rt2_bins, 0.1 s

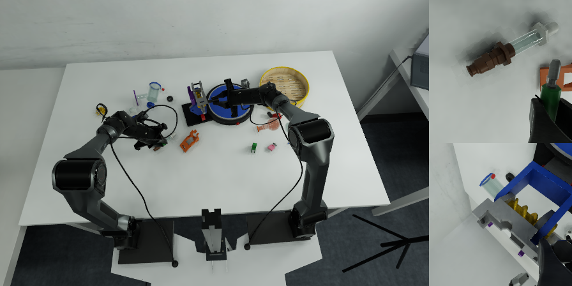R 453 -34 141, 33 80 -50, -68 -16 -71, 16. L 312 182 80, 12 -45 -89, 33 -82 46, 13. Camera -144 -4 924, 46 -1 -89, -6 -100 -1

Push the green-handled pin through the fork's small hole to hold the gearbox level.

0 128 128 128 128 128 128 254 130 117 135 118 123 126 255
